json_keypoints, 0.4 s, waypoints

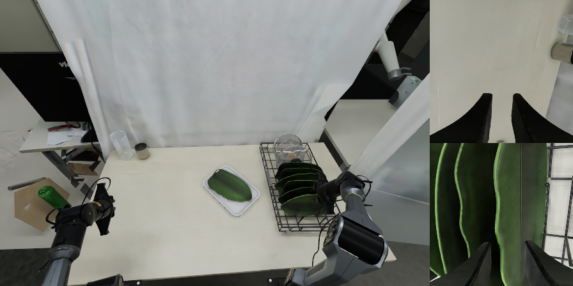R 312 -463 174, 33 0 -94, -94 -2 -33, 31. L 243 346 237, 57 11 -82, 80 14 58, 19. Camera -98 -7 913, 70 -3 -72, -2 -100 3
{"right": {"points": [273.0, -463.2, 287.4, 336.6, -462.7, 182.5, 288.2, -463.5, 165.6]}, "left": {"points": [174.4, 332.6, 334.9, 258.2, 348.5, 248.3, 227.1, 343.0, 225.8]}}

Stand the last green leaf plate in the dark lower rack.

{"right": {"points": [284.7, -392.7, 341.6, 337.4, -389.2, 230.8, 291.7, -411.3, 220.5]}, "left": {"points": [174.4, 332.6, 335.0, 258.3, 348.5, 248.5, 227.1, 342.9, 226.0]}}
